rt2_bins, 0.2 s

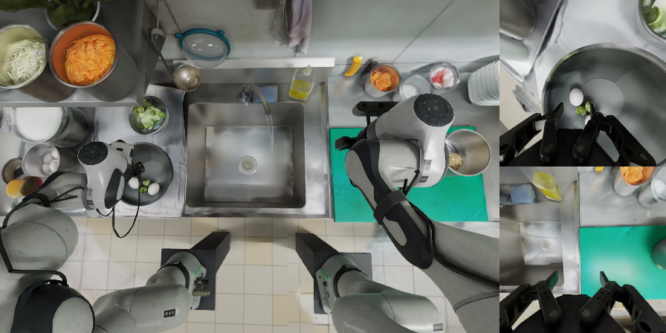R 456 -302 240, 0 1 -100, 0 -100 -1, 88. L 359 512 96, -12 22 -97, 57 -78 -25, 60. Camera 299 0 1018, 12 5 -99, 1 -100 -5

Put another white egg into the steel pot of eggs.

0 128 128 128 128 128 128 0 128 129 124 129 127 131 82
